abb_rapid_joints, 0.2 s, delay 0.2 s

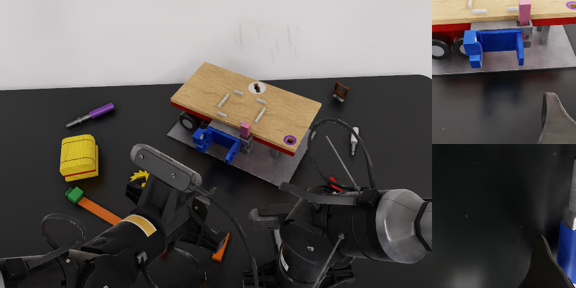R joints 53 100 -50 1 42 50, 170 -75 12, -3 0 -100, 6 -100 0, 35. L joints -53 86 -28 -38 -27 30, 279 50 126, 73 -47 -50, -56 -83 -3, 23. Camera 14 19 567, 62 2 -78, -1 -100 -3
T_ROB_R: MoveAbsJ [53.4,100.1,-49.5,0.7,41.9,50.3], vmax, fine, tool0;
T_ROB_R: g_MoveTo 34.7;
T_ROB_L: MoveAbsJ [-52.9,86.0,-28.4,-37.9,-26.7,29.6], vmax, fine, tool0;
T_ROB_L: g_MoveTo 22.7;

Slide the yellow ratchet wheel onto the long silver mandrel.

T_ROB_R: MoveAbsJ [53.3,98.8,-50.2,0.7,43.8,50.2], vmax, fine, tool0;
T_ROB_R: g_MoveTo 35.7;
T_ROB_L: MoveAbsJ [-46.5,84.2,-29.0,-33.4,-20.5,25.2], vmax, fine, tool0;
T_ROB_L: g_MoveTo 64.4;
